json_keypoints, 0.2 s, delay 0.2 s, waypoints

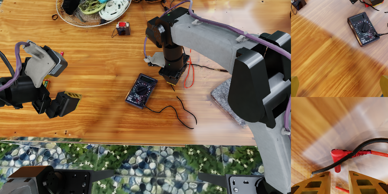R 362 -66 20, -9 -17 -98, 86 -51 1, 16. L 251 241 195, 50 -47 -73, -72 -69 -5, 93. Camera 62 14 572, 38 5 -93, 3 -100 -4
{"right": {"points": [372.1, -46.1, 138.2, 346.4, -57.0, 20.2, 377.2, -75.1, 20.5]}, "left": {"points": [191.1, 297.9, 282.2, 210.1, 202.3, 192.3, 291.6, 280.4, 197.4]}}

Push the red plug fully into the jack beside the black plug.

{"right": {"points": [379.3, -37.4, 131.5, 351.7, -49.6, 14.0, 382.1, -67.1, 14.0]}, "left": {"points": [190.7, 297.8, 281.7, 209.2, 202.1, 191.7, 291.5, 279.4, 197.5]}}
